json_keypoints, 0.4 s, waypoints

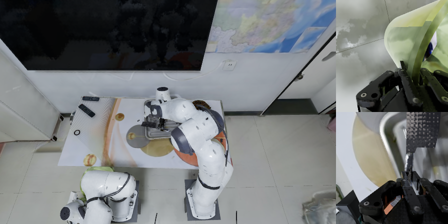R 417 -6 632, -30 1 -95, 91 -28 -29, 17. L 9 516 294, 34 -12 -93, 91 -21 36, 20. Camera -164 -10 1797, 53 -3 -85, -2 -100 2
{"right": {"points": [453.2, -7.3, 746.4, 400.3, -0.4, 637.3, 434.3, -11.0, 626.5]}, "left": {"points": [-32.2, 530.3, 405.6, 27.1, 512.2, 301.0, -9.1, 520.4, 286.6]}}

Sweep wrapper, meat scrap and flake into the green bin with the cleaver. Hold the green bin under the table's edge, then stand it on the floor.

{"right": {"points": [475.7, -55.2, 739.6, 441.3, -54.1, 624.2, 460.0, -59.9, 620.3]}, "left": {"points": [-36.7, 534.6, 376.0, 13.1, 517.3, 267.7, -5.2, 521.9, 260.4]}}
